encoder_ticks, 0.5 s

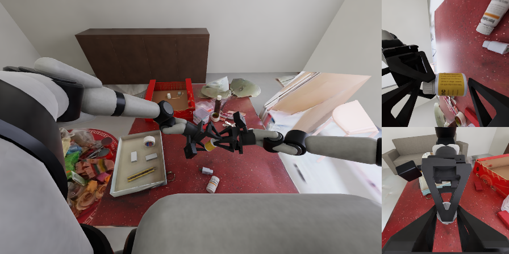R joints -41 70 -73 -115 45 -18 -34, 392 -42 162, 13 95 -30, 99 -15 -7, 33. L joints -71 32 -95 -82 -47 -41 19, 392 -28 140, -16 -83 -53, 3 53 -85, 87. Torso joints 560. Base. Camera 65 59 575, 69 0 -72, 0 -100 0
1577,2845,1216,744,2555,1843,1658,33,1237,2414,965,1112,1513,1579,2259,87,560,0,0,2048

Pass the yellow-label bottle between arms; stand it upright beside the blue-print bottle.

1577,2845,1216,744,2555,1843,1658,0,1213,2463,966,1076,1504,1568,2254,89,560,0,0,2048
